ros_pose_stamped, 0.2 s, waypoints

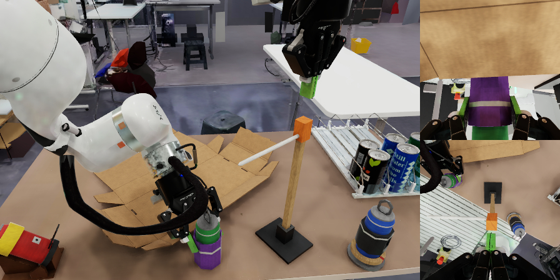R 311 -151 377, 0 -1 -100, 51 -86 0, 0. L 279 25 55, -61 -42 -68, 56 -83 1, 58. Camera -149 53 564, 85 -7 -52, -8 -100 0
right_pose: {position: {x: 0.3107, y: -0.1512, z: 0.3767}, orientation: {x: 0.964, y: 0.266, z: -0.001, w: 0.003}}
right_gripper: {position: 0.0000}
left_pose: {position: {x: 0.2788, y: 0.0249, z: 0.0551}, orientation: {x: 0.876, y: 0.268, z: -0.383, w: 0.121}}
left_gripper: {position: 0.0575}

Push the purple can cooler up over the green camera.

right_pose: {position: {x: 0.3107, y: -0.1507, z: 0.3767}, orientation: {x: 0.964, y: 0.266, z: -0.001, w: 0.002}}
right_gripper: {position: 0.0400}
left_gripper: {position: 0.0840}
